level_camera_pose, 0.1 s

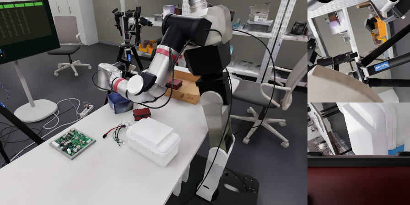R 11 496 1056, -17 36 -92, 39 88 27, 73. L -162 416 1057, 31 18 94, -29 95 -9, 45. Camera 745, 0 53 85, 100 0 0
R503624514483536408539588527073 L459604514531518594471595491045

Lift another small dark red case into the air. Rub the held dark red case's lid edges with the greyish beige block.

R507634512484550415571566525032 L460607507525528593459590484000
